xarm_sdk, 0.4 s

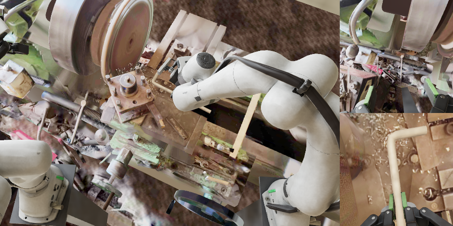R 417 -16 49, 13 28 -95, 90 -44 -1, 15. L 348 528 400, 47 1 -88, 1 -100 0, 87. Camera -235 -4 1255, 42 0 -91, 6 -100 2
right.set_servo_cartesian([417.1, -15.6, 49.0, -179.5, -17.8, 64.0])
right.set_gripper_position(150)
left.set_servo_cartesian([347.7, 528.3, 400.2, -179.8, -28.2, 0.4])
left.set_gripper_position(846)

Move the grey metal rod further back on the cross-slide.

right.set_servo_cartesian([442.8, -14.2, 51.3, -179.7, -17.9, 63.4])
right.set_gripper_position(0)
